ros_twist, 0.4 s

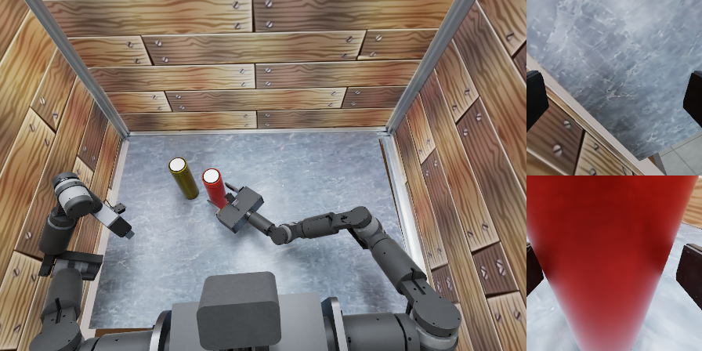R 510 107 90, 68 69 -26, 71 -70 1, 86. L 371 419 182, -2 -1 -100, -64 -77 2, 86. Camera 7 -35 1117, 49 -3 -87, -7 -100 -1

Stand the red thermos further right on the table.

right_twist: {linear: {x: 0.019, y: 0.017, z: -0.006}, angular: {x: 0.00, y: 0.00, z: 0.00}}
right_gripper: {position: 0.081}
left_twist: {linear: {x: 0.000, y: 0.000, z: 0.000}, angular: {x: 0.00, y: 0.00, z: 0.00}}
left_gripper: {position: 0.086}
